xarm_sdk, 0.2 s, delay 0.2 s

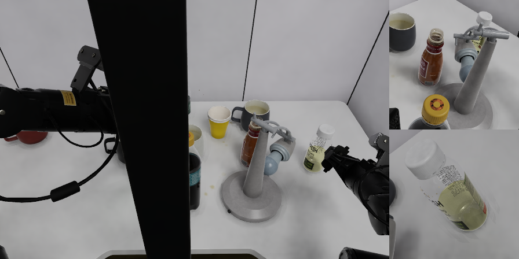R 231 -351 169, 87 -17 -46, -39 -81 -44, 81. L 193 56 338, 48 -76 -44, -76 -61 22, 70. Camera -200 -13 653, 75 -1 -66, -2 -100 0
right.set_servo_cartesian([230.6, -350.7, 168.6, -136.2, -50.3, -62.2])
right.set_gripper_position(691)
left.set_servo_cartesian([193.4, 55.5, 338.3, 153.6, -60.5, -27.7])
left.set_gripper_position(601)

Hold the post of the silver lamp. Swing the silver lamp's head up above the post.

right.set_servo_cartesian([247.9, -333.3, 152.9, -129.4, -43.2, -62.1])
right.set_gripper_position(688)
left.set_servo_cartesian([194.5, -22.8, 336.0, 141.8, -62.7, -22.3])
left.set_gripper_position(595)
